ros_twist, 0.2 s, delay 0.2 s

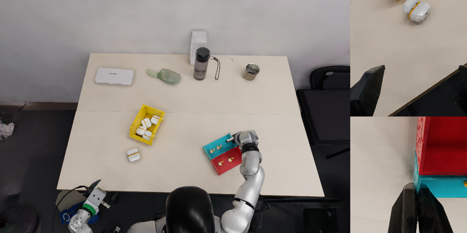R 363 -264 19, 24 11 -97, -40 92 0, 3. L 175 315 73, 75 -40 -53, -58 -78 -22, 82. Camera 49 33 998, 43 -2 -90, -6 -100 -1

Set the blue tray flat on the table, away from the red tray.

right_twist: {linear: {x: 0.007, y: 0.007, z: 0.073}, angular: {x: 0.00, y: 0.02, z: -0.01}}
right_gripper: {position: 0.000}
left_twist: {linear: {x: 0.000, y: 0.000, z: 0.000}, angular: {x: 0.00, y: 0.00, z: 0.00}}
left_gripper: {position: 0.082}
